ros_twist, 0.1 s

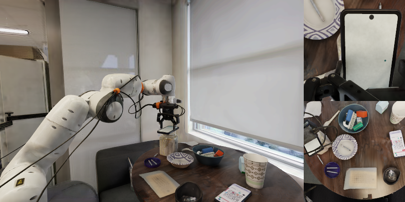R 667 243 161, -2 -1 -100, -53 85 0, 88. Camera 163 -556 411, 44 90 -7, 90 -44 -2

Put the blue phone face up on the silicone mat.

twist: {linear: {x: -0.005, y: 0.001, z: 0.003}, angular: {x: 0.00, y: 0.00, z: 0.00}}
gripper: {position: 0.088}
